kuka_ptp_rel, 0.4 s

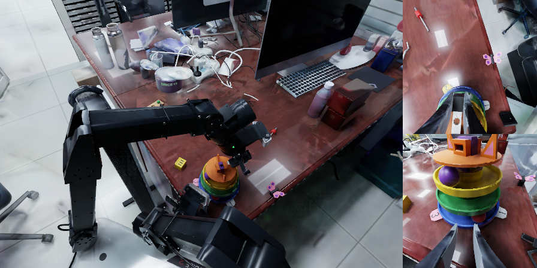R joints 79 128 81 -55 70 106, 221 32 23, 90 -24 -36, -27 -96 -3, 25. L joints -44 109 97 -45 3 10, 345 -45 120, 31 -40 -86, -80 -60 -1, 18. Camera -43 -61 654, 61 24 -75, 36 -93 0

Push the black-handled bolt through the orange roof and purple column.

R: PTP_REL {A1 -0.92, A2 -0.30, A3 -2.00, A4 5.02, A5 0.26, A6 -3.68}
R: GRIP(24.1)
L: PTP_REL {A1 -0.12, A2 -0.14, A3 -0.57, A4 0.39, A5 -0.43, A6 -0.29}
L: GRIP(0.0)
